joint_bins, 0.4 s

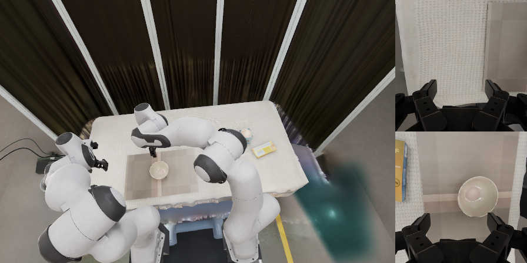R joints 29 26 16 -101 0 118 87, 434 194 177, -18 -1 -98, -98 -5 18, 85. L joints 20 -19 17 -152 7 133 -17, 321 489 208, 0 -1 -100, 5 -100 1, 72. Camera -156 -42 1256, 54 -1 -84, -7 -100 -3

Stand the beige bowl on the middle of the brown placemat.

done
